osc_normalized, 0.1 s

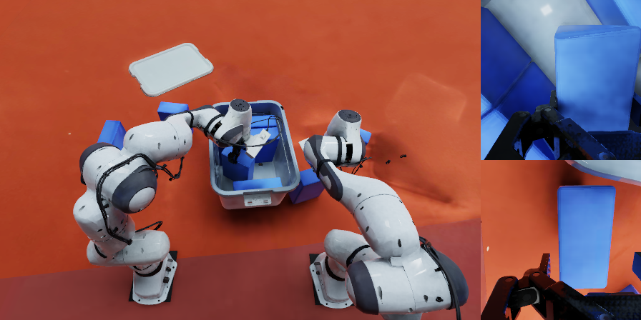R 352 -304 274, 0 0 -100, 95 32 0, 87. L 440 34 216, 0 -1 -100, -87 50 -1, 71. Camera -179 42 1210, 52 -1 -86, 2 -100 3

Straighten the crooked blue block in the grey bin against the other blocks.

[0.000, 0.000, 0.000, 0.000, 0.000, 0.000, -1.00, 0.003, 0.014, 0.034, 0.001, -0.011, 0.115, 0.29]
